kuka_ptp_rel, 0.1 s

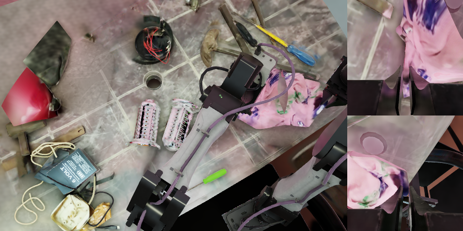R joints -58 109 85 -68 1 8, 168 -492 91, -3 2 -100, -91 -41 2, 9. L joints -60 152 137 -37 14 -3, 271 -334 42, 8 -65 -76, -89 -38 23, 9. Camera 106 -20 985, 22 -12 -97, -46 -89 0

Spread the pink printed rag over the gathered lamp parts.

R: PTP_REL {A1 -0.01, A2 -0.11, A3 -0.21, A4 0.15, A5 0.01, A6 0.06}
R: GRIP(0.0)
L: PTP_REL {A1 0.00, A2 0.13, A3 0.50, A4 -0.36, A5 -0.05, A6 -0.07}
L: GRIP(0.0)
